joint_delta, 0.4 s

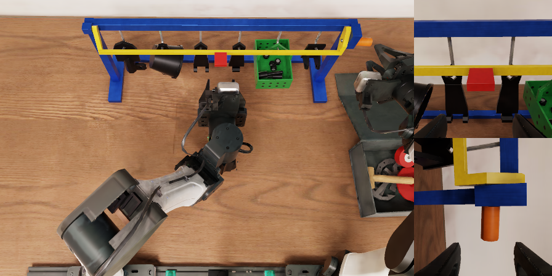R joints -24 95 58 16 -45 -97, 461 -337 248, 90 35 -27, 29 -3 96, 43. L joints -47 106 48 54 -46 -3, 411 -1 212, 100 0 -6, 0 -100 0, 50. Camera 42 35 898, 34 -1 -94, 0 -100 0

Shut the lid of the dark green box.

R565398438339739631497 L500500500500500500501
